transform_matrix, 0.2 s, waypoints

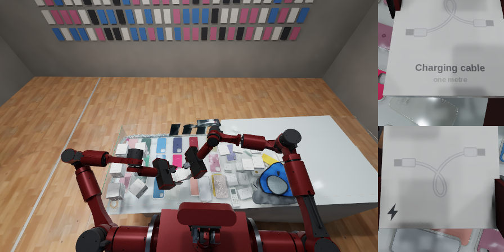R 343 79 117, -18 47 -86, 93 37 1, 64. L 326 129 117, 26 -62 -74, -93 -37 -1, 92. Camera -65 34 1017, 65 3 -76, 3 -100 -2
right matrix: -0.320 0.930 -0.179 0.343 0.802 0.367 0.471 0.079 0.503 0.007 -0.864 0.117; gripper: 0.064
left matrix: 0.272 -0.927 0.257 0.326 -0.692 -0.374 -0.618 0.129 0.669 -0.010 -0.743 0.117; gripper: 0.092

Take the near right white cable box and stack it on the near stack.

right gripper: 0.049
left gripper: 0.088
